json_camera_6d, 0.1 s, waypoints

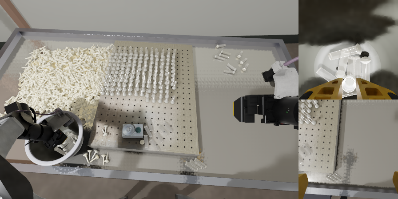R 289 21 423, -2 -1 100, 100 -2 2, 94. L -370 154 676, 17 30 94, 79 53 -31, 14. Camera 701, 0 -47 -88
{"right": {"position": [0.289, 0.021, 0.423], "rotation": [-0.017, -1.000, -0.015, 1.000, -0.018, 0.018], "gripper": 0.094}, "left": {"position": [-0.370, 0.154, 0.676], "rotation": [0.596, -0.789, 0.149, 0.785, 0.533, -0.314], "gripper": 0.014}}

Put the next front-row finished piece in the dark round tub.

{"right": {"position": [0.289, 0.021, 0.423], "rotation": [-0.017, -1.000, -0.016, 1.000, -0.017, 0.018], "gripper": 0.094}, "left": {"position": [-0.370, 0.154, 0.676], "rotation": [0.596, -0.789, 0.153, 0.786, 0.534, -0.311], "gripper": 0.000}}
